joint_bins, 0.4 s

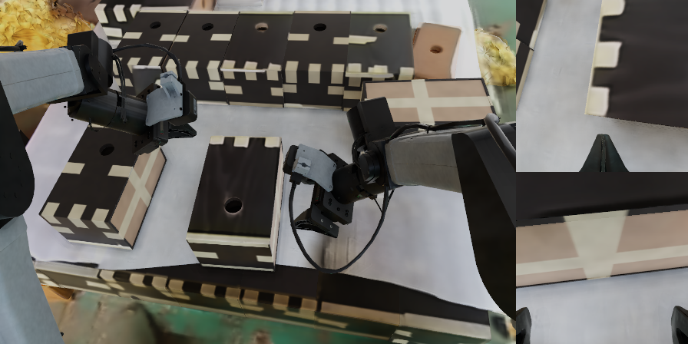R joints 24 138 87 -16 -40 -57, 411 71 67, 1 71 -70, 100 -1 1, 89. L joints 20 124 90 -42 41 94, 463 279 161, 39 -56 -73, -92 -27 -28, 0. Camera 59 3 659, 55 22 -81, 22 -97 -11

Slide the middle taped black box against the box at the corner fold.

139 136 136 137 130 140 234 123 148 181 100 126 119 33
